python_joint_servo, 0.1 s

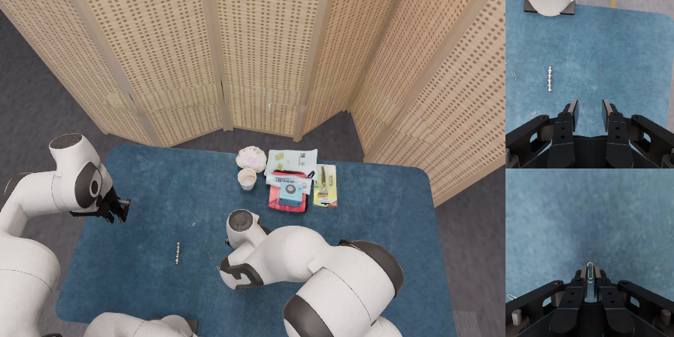R joints 21 10 19 -153 -3 161 14, 299 24 39, -5 1 -100, -27 -96 0, 7. L joints -12 -23 32 -139 16 103 142, 329 413 274, -26 -3 -96, -8 100 -1, 29. Camera 71 -30 1185, 44 3 -90, 6 -100 0
right.servo_j([0.366, 0.181, 0.332, -2.674, -0.053, 2.811, 0.238])
right.gripper.move(0.007)
left.servo_j([-0.203, -0.409, 0.561, -2.426, 0.273, 1.798, 2.473])
left.gripper.move(0.029)

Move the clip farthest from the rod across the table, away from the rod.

right.servo_j([0.292, 0.033, 0.386, -2.813, 0.110, 2.801, -0.027])
right.gripper.move(0.000)
